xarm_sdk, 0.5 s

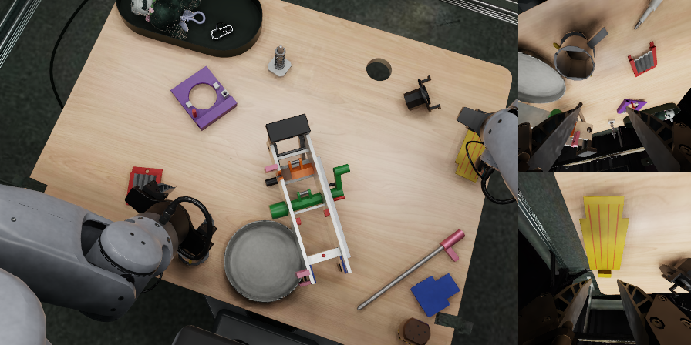R 559 -252 52, 49 -7 -87, 14 99 0, 39. L 248 190 110, 56 -6 -83, 30 94 14, 70. Camera 93 23 937, 27 9 -96, 33 -95 0
right.set_servo_cartesian([558.9, -252.3, 52.0, -179.9, 29.6, 171.8])
right.set_gripper_position(421)
left.set_servo_cartesian([248.1, 190.1, 110.4, 170.5, 33.0, 157.1])
left.set_gripper_position(759)

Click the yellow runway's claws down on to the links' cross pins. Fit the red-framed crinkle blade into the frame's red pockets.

right.set_servo_cartesian([558.8, -252.3, 51.5, -179.8, 29.6, 172.0])
right.set_gripper_position(431)
left.set_servo_cartesian([239.0, 256.7, 89.1, 177.0, 31.9, 181.0])
left.set_gripper_position(771)
